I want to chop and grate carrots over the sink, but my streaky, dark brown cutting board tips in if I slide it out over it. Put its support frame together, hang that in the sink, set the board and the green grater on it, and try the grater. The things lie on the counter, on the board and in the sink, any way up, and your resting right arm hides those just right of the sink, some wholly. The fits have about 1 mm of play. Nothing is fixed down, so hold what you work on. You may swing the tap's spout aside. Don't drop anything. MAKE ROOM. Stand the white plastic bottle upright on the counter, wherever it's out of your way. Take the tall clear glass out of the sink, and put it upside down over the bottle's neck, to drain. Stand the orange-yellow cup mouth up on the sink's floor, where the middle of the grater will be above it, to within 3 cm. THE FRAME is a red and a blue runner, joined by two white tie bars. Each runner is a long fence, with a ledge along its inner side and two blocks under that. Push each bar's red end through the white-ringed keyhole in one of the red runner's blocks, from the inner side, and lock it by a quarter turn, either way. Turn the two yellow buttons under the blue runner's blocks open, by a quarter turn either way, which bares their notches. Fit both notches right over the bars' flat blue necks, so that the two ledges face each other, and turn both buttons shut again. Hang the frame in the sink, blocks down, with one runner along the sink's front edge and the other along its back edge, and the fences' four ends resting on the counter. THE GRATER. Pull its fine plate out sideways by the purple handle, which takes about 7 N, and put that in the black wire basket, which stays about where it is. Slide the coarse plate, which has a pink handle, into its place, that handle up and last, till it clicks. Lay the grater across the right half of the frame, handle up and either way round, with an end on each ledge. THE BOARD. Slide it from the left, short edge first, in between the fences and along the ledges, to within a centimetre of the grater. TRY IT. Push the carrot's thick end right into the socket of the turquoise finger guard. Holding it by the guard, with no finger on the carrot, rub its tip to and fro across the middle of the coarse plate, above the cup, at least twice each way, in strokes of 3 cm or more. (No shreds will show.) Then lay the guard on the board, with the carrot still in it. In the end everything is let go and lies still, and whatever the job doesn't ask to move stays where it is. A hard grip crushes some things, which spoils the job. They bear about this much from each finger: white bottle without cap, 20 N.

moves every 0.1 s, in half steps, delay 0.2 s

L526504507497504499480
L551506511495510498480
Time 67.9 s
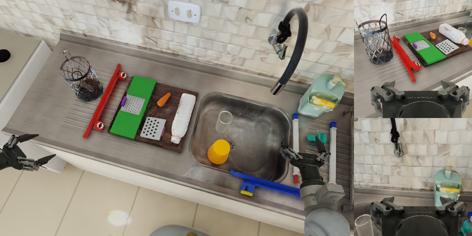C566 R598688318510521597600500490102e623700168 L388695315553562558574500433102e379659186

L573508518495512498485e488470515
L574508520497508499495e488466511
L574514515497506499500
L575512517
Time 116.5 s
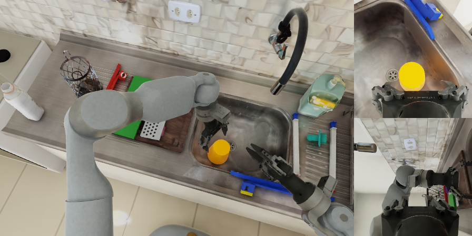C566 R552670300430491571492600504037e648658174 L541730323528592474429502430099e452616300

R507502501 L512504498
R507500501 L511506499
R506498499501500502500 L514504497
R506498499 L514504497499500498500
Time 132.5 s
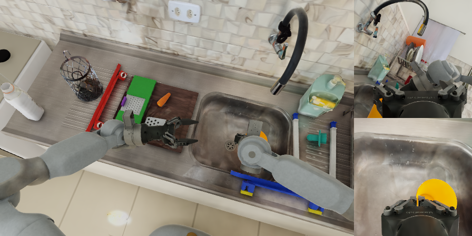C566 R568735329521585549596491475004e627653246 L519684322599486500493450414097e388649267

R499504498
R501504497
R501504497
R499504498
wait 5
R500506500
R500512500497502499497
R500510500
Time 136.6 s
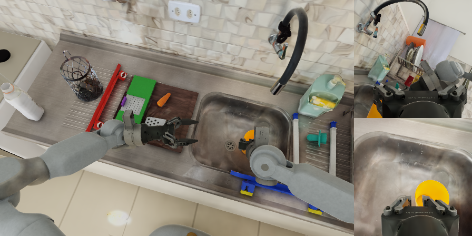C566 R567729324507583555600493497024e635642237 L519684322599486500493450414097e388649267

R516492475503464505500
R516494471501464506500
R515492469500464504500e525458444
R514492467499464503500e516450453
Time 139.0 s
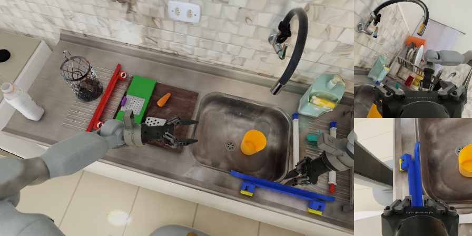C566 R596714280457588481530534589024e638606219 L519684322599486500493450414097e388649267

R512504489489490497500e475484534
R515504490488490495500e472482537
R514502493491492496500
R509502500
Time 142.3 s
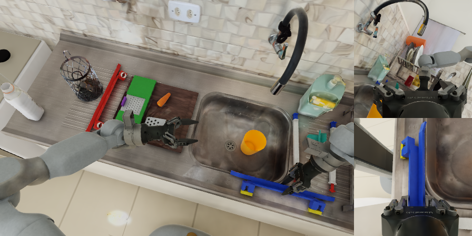C566 R598726275463587468522542588038e631605232 L519684322599486500493450414097e388649267

R500500500500500500463
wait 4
R494476506499502503490 L509496504503496501460
R488454511500506504490 L518492509504490503460
R476446531502512508490 L521488505504490503460
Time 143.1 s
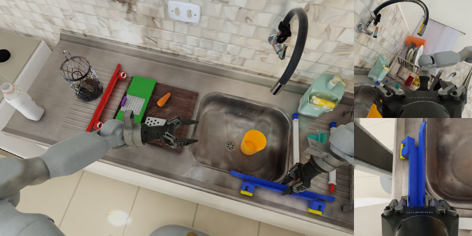C566 R597725275463587468522542588038e631605232 L520685323599486501494450413093e388648267

R464450544500516513490 L520486499504494503460
R462456547500516513490 L518488500503494501460
R464460551500518513490 L517486502504492500460
R459462551499518516490 L517490502504492503469
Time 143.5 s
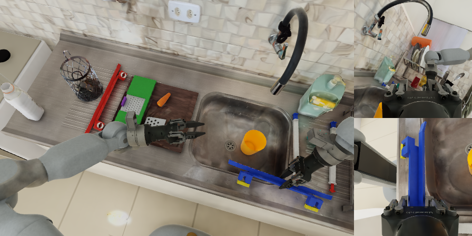C566 R592716281454584471527544586038e631604231 L523684324599489507501452412038e387648266

R462466552501518515490 L517488502504494503483
R462466552500518513490 L517486502503494501500
R460464553501518515490e491504516 L517488502503494501500
R460464553499518516490 L517490502504494503500
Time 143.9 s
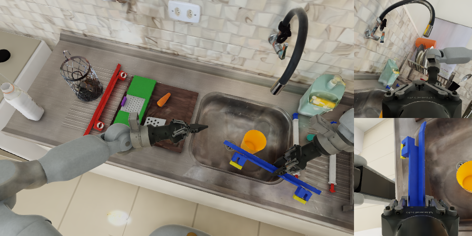C566 R583708290442578478533548582038e630605233 L526682326599490513507454411000e387647265

R466466552499516514490 L518488504504494503500
R468466551499514514490 L517488502504494503500
R468468546500514513490 L514488501504494503500
R477478534500510509490 L512490501
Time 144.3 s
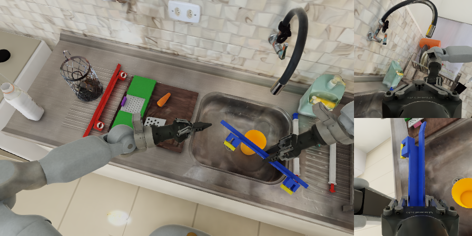C566 R575701300431571485537552577038e629606235 L528681327598492517512456411000e387647265

R484482526500506509490 L510490502501496502500
R484482525498506510490 L510494502
R485484524497506508490e483496516 L510492497503498501500
R487488518498504505490e483490516 L509496500
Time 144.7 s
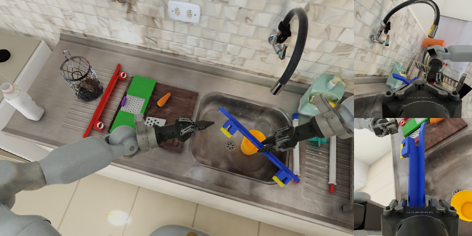C566 R570697306426566490538555574038e628608238 L530680328598494521516457411000e387646265

R494490514499502503490 L508492498
R498488513500504504490 L506494499500498500500
R495492512 L506494499
R494494510 L507494496
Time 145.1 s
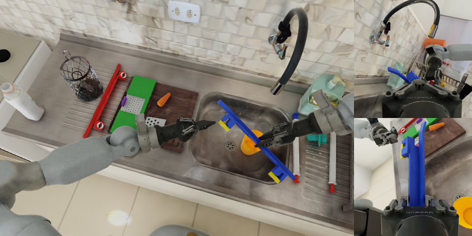C566 R568695310423563491538557573038e626607240 L531680329597495522518458411000e387646265

R492492511499502503490 L505494502503498501500
R492490511500502504490 L507494501
R497494506e490494507 L505494497
R497496504e489492506 L504496498
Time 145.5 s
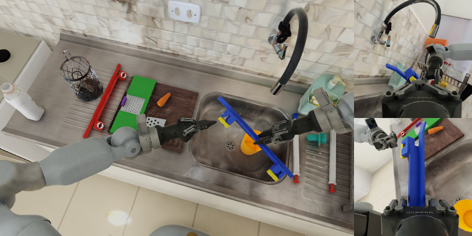C566 R567694311422562492539558572038e626608241 L532680329597495524520458411000e387646265

L504496498
R501496502 L504496498
R501496502 L504496498
R499496503
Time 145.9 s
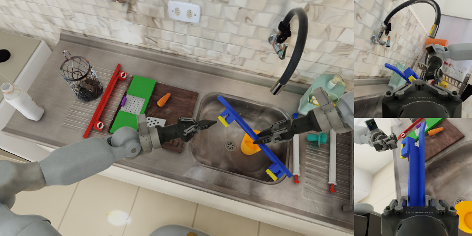C566 R566694312421561492538558572038e625607241 L532679329597495524520459411000e387646265

hold
hold
hold
hold
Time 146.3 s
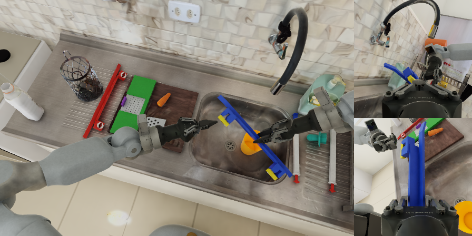C566 R566693312421561492538558572038e625607241 L532679329597495524520459411000e387646265

hold
L506496503
L512492510499500503500
L523492513
L528494515
L517510516
L500524521
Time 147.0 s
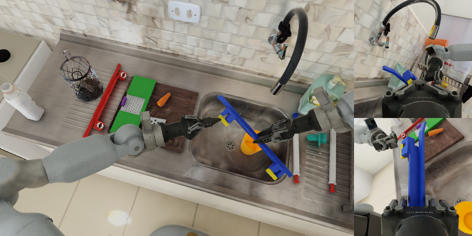C566 R566693312421561492538558572038e624607241 L535677330597496524520459411000e388646267

L492530520
L496532514
L500530509
L503530505
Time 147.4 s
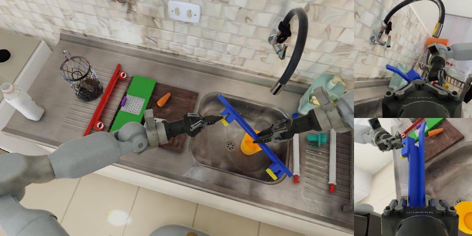C566 R566693312421561492538558572038e624607241 L537680333597495523520459411000e391648270

L503530501
L504528498e505518502
L507526496e505520502
L509522495
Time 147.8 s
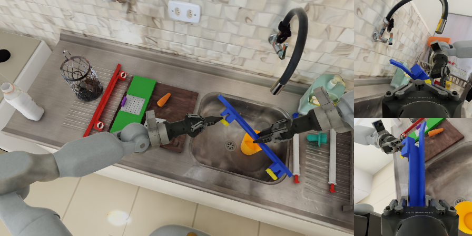C566 R566693312421561492538558572038e624607241 L538684334597495524520459411000e393649272

L511520492
L512518489
L507514492
L503512489
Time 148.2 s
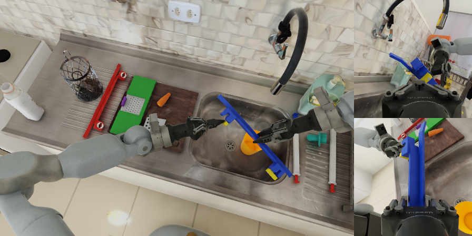C566 R566693312421561492538558572038e624607241 L540687333597495524520459411000e394652273

L493512488
L484514486
L478514484
L483512489
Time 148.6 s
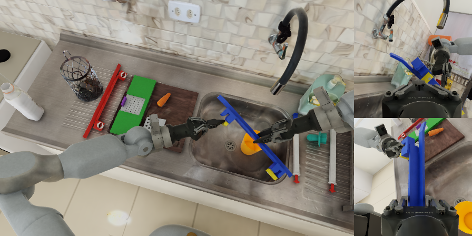C566 R566693312421561492538558572038e624607241 L540687333597495524520459411000e394652273

L485508492
L484508495
L485510497
L485510497
